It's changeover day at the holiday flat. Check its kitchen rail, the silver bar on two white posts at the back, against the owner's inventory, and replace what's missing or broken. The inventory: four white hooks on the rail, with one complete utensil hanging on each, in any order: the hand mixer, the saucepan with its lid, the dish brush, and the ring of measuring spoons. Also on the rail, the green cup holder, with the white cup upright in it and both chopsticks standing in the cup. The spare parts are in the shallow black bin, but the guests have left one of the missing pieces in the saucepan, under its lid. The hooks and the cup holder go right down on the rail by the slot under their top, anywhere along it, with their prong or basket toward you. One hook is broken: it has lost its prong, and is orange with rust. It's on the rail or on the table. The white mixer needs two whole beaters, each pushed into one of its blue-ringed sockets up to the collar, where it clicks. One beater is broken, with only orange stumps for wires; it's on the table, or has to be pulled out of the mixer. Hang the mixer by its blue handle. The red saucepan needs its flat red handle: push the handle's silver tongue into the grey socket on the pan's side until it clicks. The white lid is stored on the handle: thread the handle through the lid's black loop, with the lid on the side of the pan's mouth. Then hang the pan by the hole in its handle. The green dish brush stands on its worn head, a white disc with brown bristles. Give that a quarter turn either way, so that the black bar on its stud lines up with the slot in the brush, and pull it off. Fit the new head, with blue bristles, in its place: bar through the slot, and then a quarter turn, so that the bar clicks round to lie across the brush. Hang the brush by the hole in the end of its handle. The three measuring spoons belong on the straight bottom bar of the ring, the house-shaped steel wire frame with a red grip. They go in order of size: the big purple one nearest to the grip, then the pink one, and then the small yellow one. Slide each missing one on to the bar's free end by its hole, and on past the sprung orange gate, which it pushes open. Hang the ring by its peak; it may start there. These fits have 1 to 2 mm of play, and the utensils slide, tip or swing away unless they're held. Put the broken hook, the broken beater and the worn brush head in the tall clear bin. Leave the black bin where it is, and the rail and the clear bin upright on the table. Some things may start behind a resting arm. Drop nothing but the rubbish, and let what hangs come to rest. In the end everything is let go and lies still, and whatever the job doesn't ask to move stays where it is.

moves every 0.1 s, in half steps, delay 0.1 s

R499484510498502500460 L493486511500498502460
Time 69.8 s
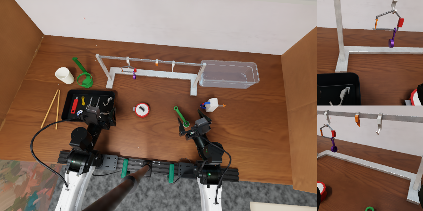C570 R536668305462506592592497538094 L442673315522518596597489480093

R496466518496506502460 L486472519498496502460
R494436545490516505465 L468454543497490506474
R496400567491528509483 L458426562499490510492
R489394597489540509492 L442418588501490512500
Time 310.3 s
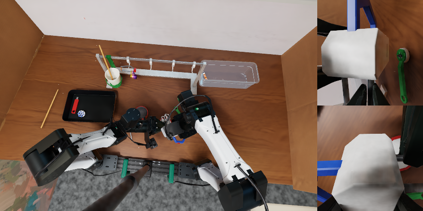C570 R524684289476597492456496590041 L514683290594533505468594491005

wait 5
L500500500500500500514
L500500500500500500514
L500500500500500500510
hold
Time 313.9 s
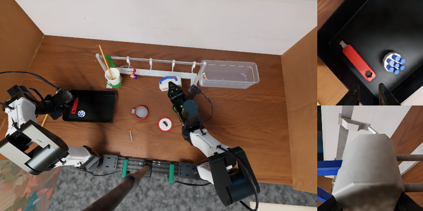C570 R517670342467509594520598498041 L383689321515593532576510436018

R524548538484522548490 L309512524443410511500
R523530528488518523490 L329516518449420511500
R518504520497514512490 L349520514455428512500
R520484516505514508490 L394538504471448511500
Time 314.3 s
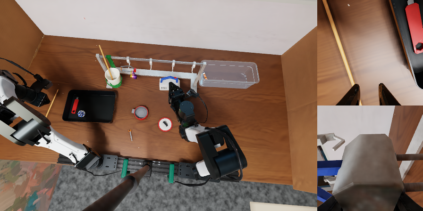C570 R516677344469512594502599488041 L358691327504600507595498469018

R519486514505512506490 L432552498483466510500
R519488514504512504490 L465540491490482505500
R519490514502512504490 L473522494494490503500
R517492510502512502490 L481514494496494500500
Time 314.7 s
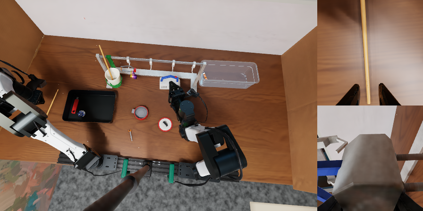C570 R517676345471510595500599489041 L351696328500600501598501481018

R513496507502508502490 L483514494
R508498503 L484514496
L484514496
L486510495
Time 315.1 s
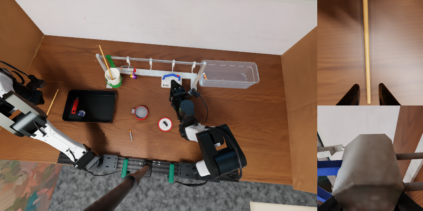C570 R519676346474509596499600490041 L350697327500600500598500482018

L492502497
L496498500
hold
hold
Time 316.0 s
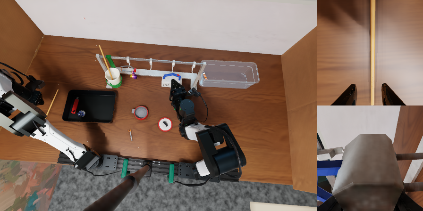C570 R519676349476509597499600491041 L347699329497600502599503484028

R496510545504498500490 L527590506495500492500
R495512535 L528584497493500493500
R492514525 L526572496495500492500
R494516517 L526554496495502494500
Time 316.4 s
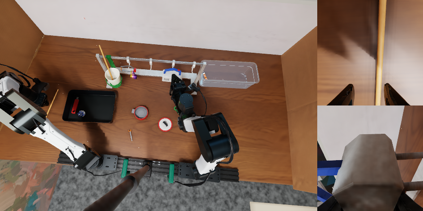C570 R520678356477507597498600492041 L347711330497600501599503484028

R494516517 L524546498495502494500
R494516517 L521536492495500494500
R493516515 L517526488495498494500
R493510507 L517518488495500494500
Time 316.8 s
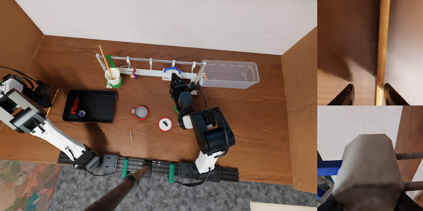C570 R520681359477507597498600492041 L348715330498600501599502484028

R492504501 L517516490
R492500499 L517516492
R492500499 L517516492
R492500499 L517516492
R492502499 L517516492
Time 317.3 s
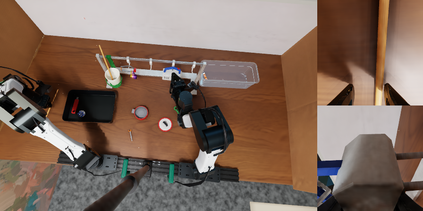C570 R520681360477507597498600492041 L348715330498600501599502484028

R494502499 L515514493
R496502498 L510508495
L506504499
L506504499
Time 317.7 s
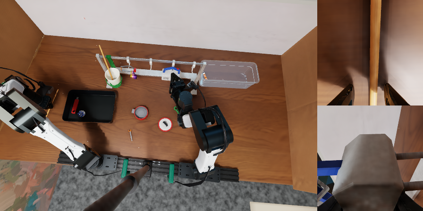C570 R519681360475507597498600492041 L349716329499600500599500484028

L506504499
L506504499
L506504499
L506504499
L506504499
L506504499
L506504497
L506504497
R500500500500500500514 L506504497500500498472
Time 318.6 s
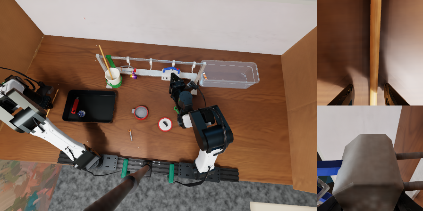C570 R519681360475507596499600492041 L349716329499600500599501484028

R500500500500500500512 L506504497500500498472
R500500500500500500510 L498504500500500502493
L496504498500500502495
L496504498500500502495
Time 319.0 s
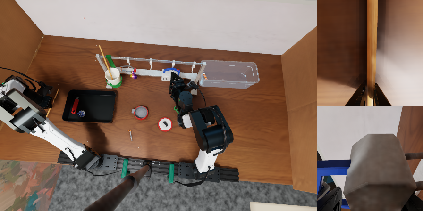C570 R519681360475507597499600493052 L350716329501600500599499484006

L496504498498498502495
L494504499
L494504499
R506500477 L494504499
R512500457498500500500 L496504498
R518500432 L496504500
R522498418 L496504500
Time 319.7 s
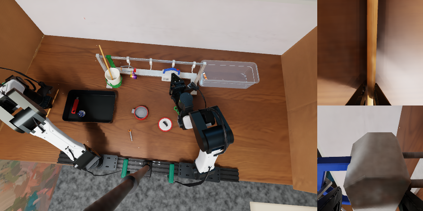C570 R521680354475506597498600493052 L350716329501600500599499485006

R522510414486482481500 L496504498
R520524412477464464500 L496504500
R508510431479448450500 L496504500
R487490449487436445500 L496504500
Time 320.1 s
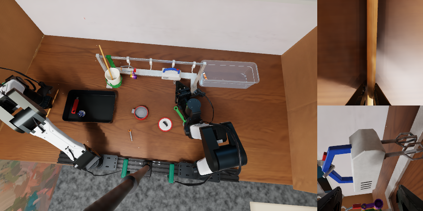C570 R527683344468523592513597481052 L350716329501600500599499485006

R478492458489430445500 L496504498
R479486464493428446500 L494504501
R482498459491428447500 L496504498
R486508459491428447500 L496504500
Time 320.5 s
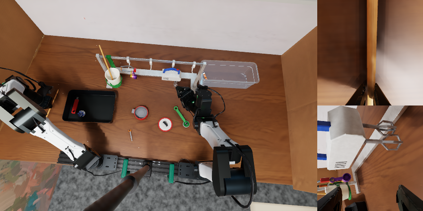C570 R527687337451550571545585471052 L350716329501600500599499485006

R490502461493426446500 L496504500
R495502464493424444500 L496504500
R501510464490418439500 L496504500
R506520461486414433500 L496504498
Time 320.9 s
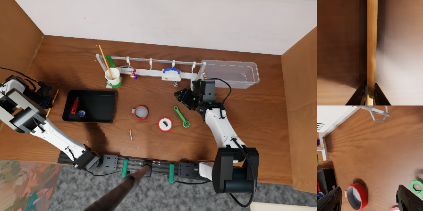C570 R528687329446573541574565482052 L350716329501600500599499485006

R512524461485412429500 L496504498
R516528460485412425500 L496504498
R520532458481412423500 L496504498
R528534457477412422500 L496504500
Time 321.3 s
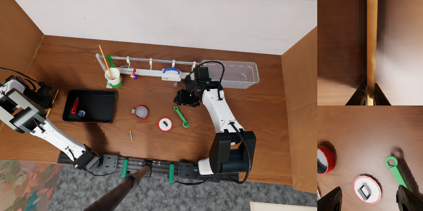C570 R529689322463592508592536512052 L350716329501600500599499485006

R532540457475418422500 L496504500
R538544456475422424500 L496504500
R535552465483444443500 L496504498
R534556475488466461500 L496504498
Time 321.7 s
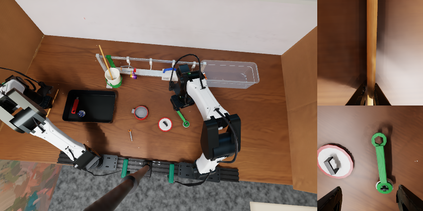C570 R531694317496599488588509547052 L350716329501600500599499485006

R530542477492484477500 L496504500
R523532472488492483500 L496504500
R515524470487494487500 L496504498
R511520471489496491500 L496504498
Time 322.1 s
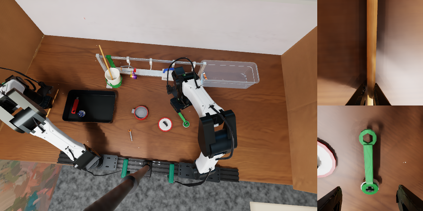C570 R534697318503599489585503552052 L350716329501600500599499485006

R509520471489496491500 L496504498
R507518471489498491500 L496504498
R506514477491498493500 L496504498
R504510484494500497500 L496504500
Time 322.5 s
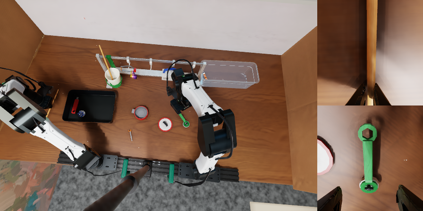C570 R535698316506599487585502553052 L350716329501600500599499485006

R503506490 L496504500
R501502494 L496504498
L496504498
L496504500
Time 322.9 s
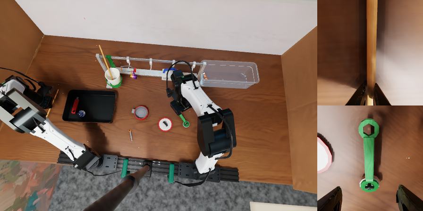C570 R535699315507599486585502553052 L350716329501600500599499485006

L496504500
R505520493498502500486 L487458507505500508495
R511538489498504502486 L479412516509500511495
R511554489498504502493 L514388519517502506495
R509558493 L539364531531504507495
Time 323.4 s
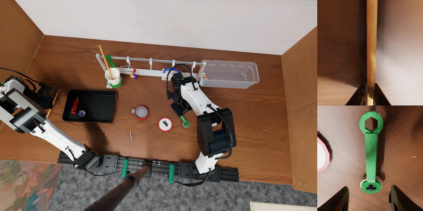C570 R536706312507598483585503553038 L352711328502600500599498484006

R508548497 L578344545555502505495
R508536499 L613346552572502497495
R504526504 L634352556579500491495
R504524504 L644354553583500486495
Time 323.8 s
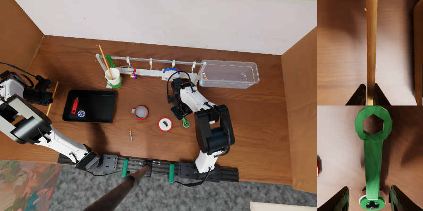C570 R537712311508598483585503553038 L366694332500596527599504484006

R505516506 L647360551581500482495
R503508506 L649362546580500478495
R501502510 L649366542578498477495
R501500510 L650368536574498473495
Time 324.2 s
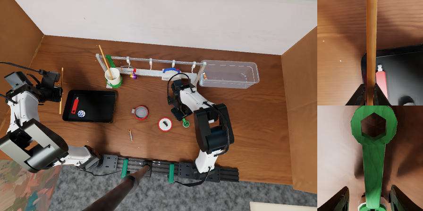C570 R537713310508598482585503553038 L389676341503576565599508485006

R501500510 L649372528570498471495
R501500510 L645376525568496472495
R501500508 L642378519566494472495
R500500504 L636380516564492472495
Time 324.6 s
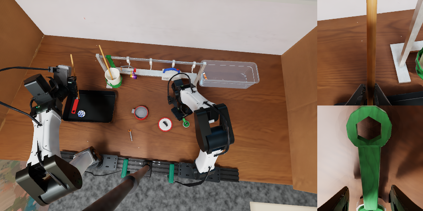C570 R538714311507598483585503552038 L418654348514537592598507483006

L626382512562488472495
L616384511560484474495
L586416520552480477495
L561446528544478480495
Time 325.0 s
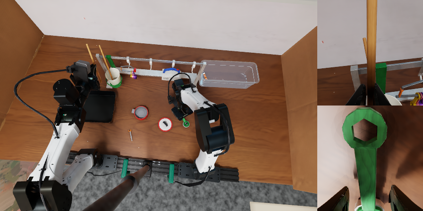C570 R538714311507598484585503552038 L442637350520502598598503480006

R496498500 L517502535523478486495
R494498499500496500500 L491536533507480491495
R494498499 L480522518504484496495
R494498499 L487498507502490498495
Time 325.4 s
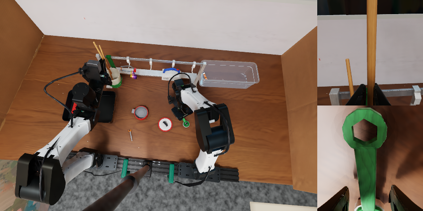C570 R538714311507598484585503552038 L445642356513494599599500487006

R496498500 L492478499506494497495
R496498500 L494474499508496497495
L496474498506498497495
L496476498506498497495
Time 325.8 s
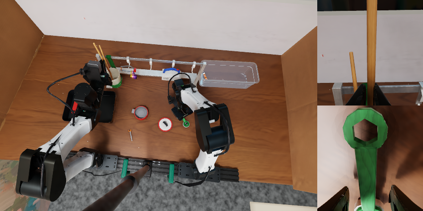C570 R538714311507598484585503553038 L444642356511494599599500489006

L498476498506498497495
L498476498506498499495
L500476498506498499495
L500478498
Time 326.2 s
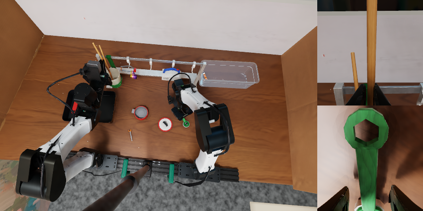C570 R538714311507598484585503553038 L444642356510493599600499490006

L500480500
L500484502
L500488502
L500492500
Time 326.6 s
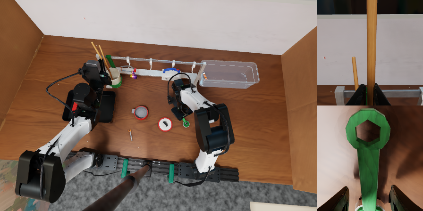C570 R537714311507598484585503553038 L444640356510492599600499490006

hold
hold
hold
hold
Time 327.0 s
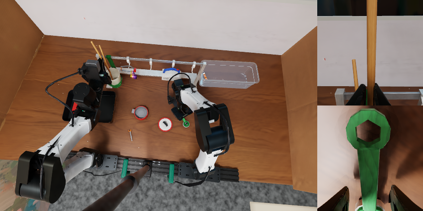C570 R537714311507598484585503553038 L444639356510491599600499490006

hold
R498500502502500500462 L493516511494500499495
R498500502502500500462 L488530519488498499495
R500500500500502500488 L489542531484498497495
R500500500500502500488 L488552539482498496495
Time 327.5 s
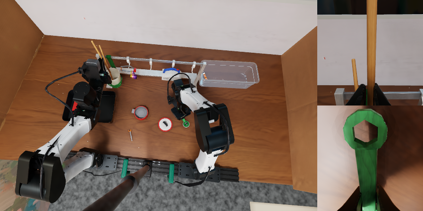C570 R537714311507598484585503553013 L444641358509495599600499491006

R500500500500502500488 L487564537478498496495
R502500502 L489572531476500496495
R502500500 L488576527476502496495
R500500500 L488576527476502496495
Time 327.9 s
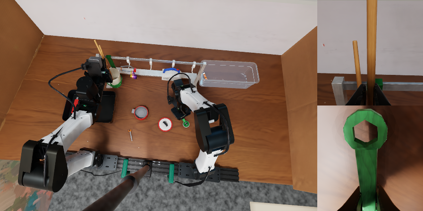C570 R537714311507598484585503553013 L442650362508506600600497492006

L492568523478502496495
R502500500 L494558519482502496495
R502500500 L499562508484502497495
L502570500482504498495
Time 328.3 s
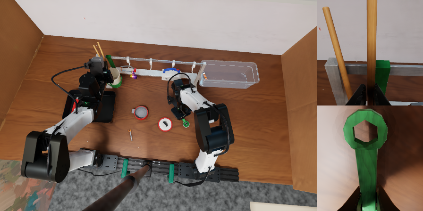C570 R537714311507598484585503553013 L442658365508515599600496492006

R500500500 L502562498484504497495
L502550496486502497495
L499544494488502499495
L499540494490502499495
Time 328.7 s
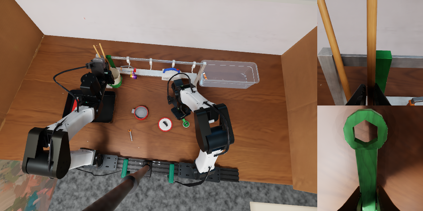C570 R537714311507598484585503553013 L442661365509518598600496492006

L497538494490502499495
L499538494490502499495
L497536494492502499495
L495532494492500499495
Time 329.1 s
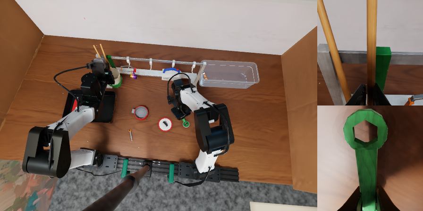C570 R537714311507598484585503553013 L443663365510520597599495491006

L496520496
L496504498
hold
hold
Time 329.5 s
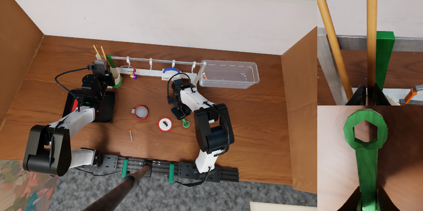C570 R537714311507598484585503553013 L442665365510522597599494491006

hold
hold
hold
R495462513508500503490 L500500500500500500514
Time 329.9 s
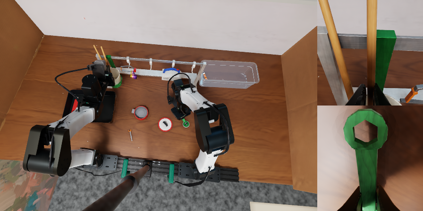C570 R537714311507598484585503553013 L442666365510522597599494491006

R488424527514500505490 L500500500500500500512
R473406535530496519490 L500500500500500500508
R458404540543492532490
R444408547556486545490 L500500476
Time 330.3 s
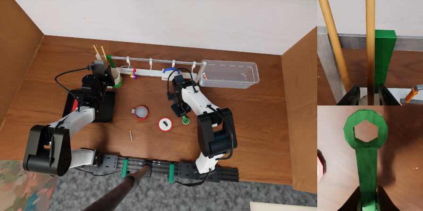C570 R534702317500600497585501553013 L442666365510522597599494491018

R436418548563480552490 L500502454
R433412534565472554490 L500490436
R432402524565466552490 L502472432
R433388510567460548490 L537446444498520498500
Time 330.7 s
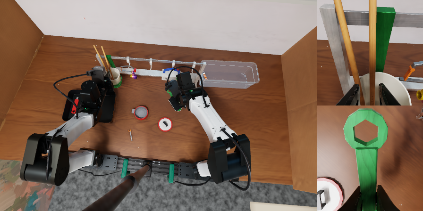C570 R521683331467584542577498563013 L441668354510527596599494491018

R432384498568456544490 L572426457492538497500
R438378478570454538490 L622418477479564492500
R441374465571452534490 L656408492475580486500
R447370445575450527490 L666400471468590481500
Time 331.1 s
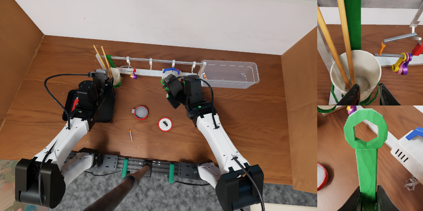C570 R512663334443554562567485573013 L453665348531545584595487472018

R451372430576448523490 L664398447466594477500
R461378407580448517490 L649378418467590469500
R468384393582450513490 L638362403469586465500
R478398375583454508490 L616354389470580461500
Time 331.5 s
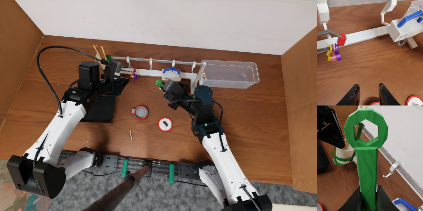C570 R504636324423512563552456573013 L473654336565560546575462445018

R484408367585456504490 L602352386472574458500
R489430364580460499490 L579364396478562460500
R494446368576464495490 L564376408484552461500
R496472396558474495490 L549390421487542467500
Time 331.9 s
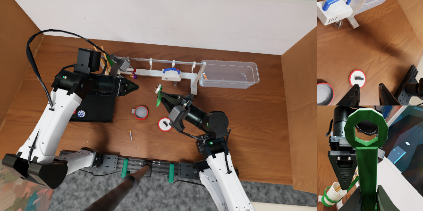C570 R502615302411480542541425552013 L484636320584554512549437440018

R497490426540482494490 L541398426489536469500
R498508462520490494490 L536404432489532471500
R499516488508496495490 L530406431489532473500
R502518500 L527414439492528475500
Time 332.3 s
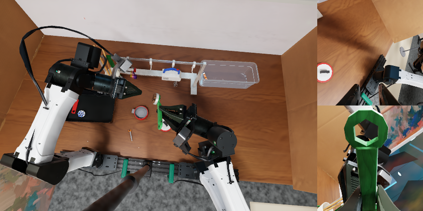C570 R501611291408475529536416541013 L488625308589544493534424445018

R504516504 L525422447496526474500
R505518506 L519442464500518480500
R503518506 L514458479507514485500
R503512506 L511470487507510489500
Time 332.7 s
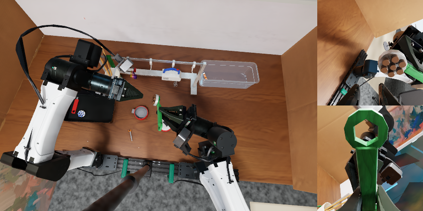C570 R501612291407476529535416541013 L490618303592537485524419447018

R502502504 L511476489509510491500
L511476489509508491500
L509478489509508493500
L507482491507506493500
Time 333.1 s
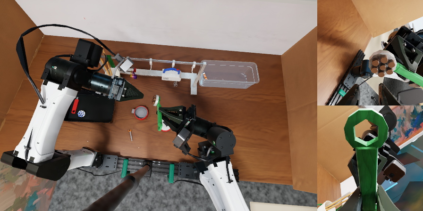C570 R501613291407476529535415540013 L491616303592535484521419445018

L504488496506504495500
L502494498
hold
hold
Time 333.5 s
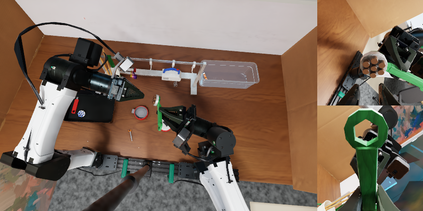C570 R502613291408476529535415540013 L491614302593534483519420443018

hold
hold
hold
L509508491498500500540
